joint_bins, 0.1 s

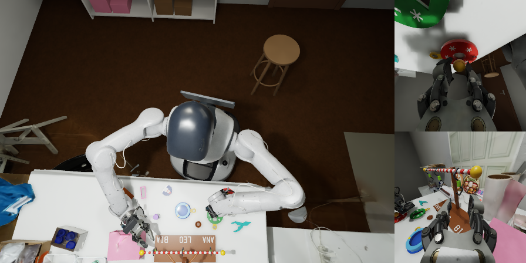R joints -144 59 109 -89 11 -25 -65, 545 -98 205, 49 85 20, 87 -48 -6, 41. L joints -39 -45 41 -126 -22 25 -77, 234 231 40, -24 23 -94, -67 -75 -1, 28. Camera 328 77 1340, -31 -8 -95, -25 97 0

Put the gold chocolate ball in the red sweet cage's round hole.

128 128 128 128 128 128 128 88 125 123 135 129 122 126 136 52
